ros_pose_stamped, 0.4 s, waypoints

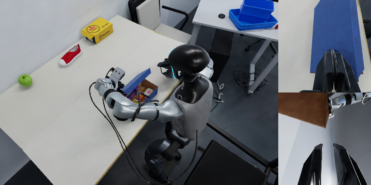R 247 -161 164, 21 91 36, -87 1 49, 16. L 299 97 191, -1 -71 -71, -100 1 1, 0. Camera -145 516 958, 37 -46 -81, -78 -63 0
right_pose: {position: {x: 0.2471, y: -0.1614, z: 0.1641}, orientation: {x: -0.216, y: 0.521, z: 0.671, w: 0.482}}
right_gripper: {position: 0.0158}
left_pose: {position: {x: 0.2988, y: 0.0966, z: 0.1906}, orientation: {x: 0.652, y: -0.654, z: 0.269, w: 0.274}}
left_gripper: {position: 0.0000}

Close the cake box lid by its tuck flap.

right_pose: {position: {x: 0.2470, y: -0.1614, z: 0.1634}, orientation: {x: -0.215, y: 0.521, z: 0.671, w: 0.481}}
right_gripper: {position: 0.0163}
left_pose: {position: {x: 0.2648, y: 0.0994, z: 0.1573}, orientation: {x: 0.651, y: -0.655, z: 0.269, w: 0.273}}
